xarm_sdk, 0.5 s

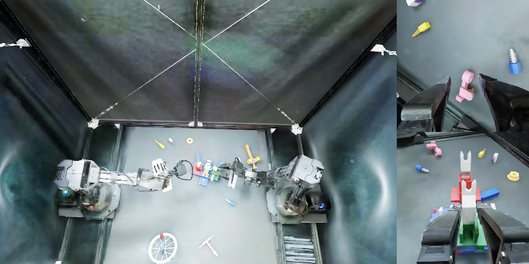R 143 -110 96, 26 93 -27, 96 -27 0, 16. L 123 167 119, 47 13 -87, -80 -36 -48, 37. Camera -202 5 1269, 43 -2 -90, 2 -100 3
right.set_servo_cartesian([143.4, -109.8, 96.5, -179.9, -74.4, 74.5])
right.set_gripper_position(229)
left.set_servo_cartesian([123.1, 167.3, 119.0, -151.0, -3.7, -67.9])
left.set_gripper_position(522)

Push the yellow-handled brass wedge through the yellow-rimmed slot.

right.set_servo_cartesian([143.2, -109.9, 96.5, -180.0, -74.4, 74.5])
right.set_gripper_position(0)
left.set_servo_cartesian([150.8, 183.7, 102.4, -145.8, -10.2, -47.6])
left.set_gripper_position(532)
